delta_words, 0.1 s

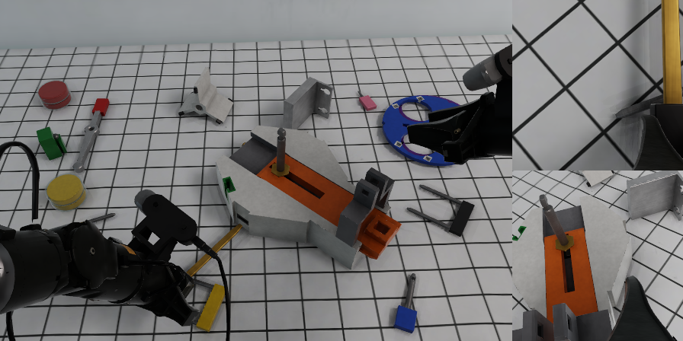R 198 401 394, -64 53 55, 73 19 66, 41. L -114 551 266, 30 89 35, 76 0 -65, 24. Camera 581, -2 77 63, 100 2 0

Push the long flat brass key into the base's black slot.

R right 0 tipaway 0 L up 1 away 3 tipaway 1 tipright 1 close 4
